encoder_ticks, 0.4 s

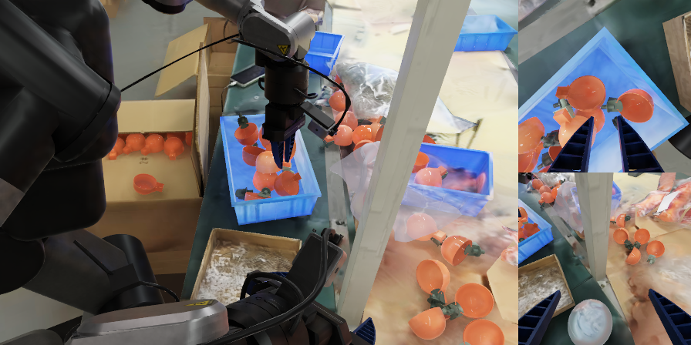R joints 47 -37 -46 -125 75 -59 33, 241 -405 259, 74 33 -59, 41 -91 0, 102. L joints -87 27 -87 -62 -81 -68 -82, 412 7 126, -8 -14 -99, -85 -51 14, 27. Camera 14 -645 774, 34 66 -67, 89 -46 0
2579,1632,1521,627,2906,1380,2424,102,1059,2356,1057,1348,1126,1279,1117,27

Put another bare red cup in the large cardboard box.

2579,1632,1521,627,2906,1380,2424,102,1078,2330,1043,1373,1111,1304,1119,27
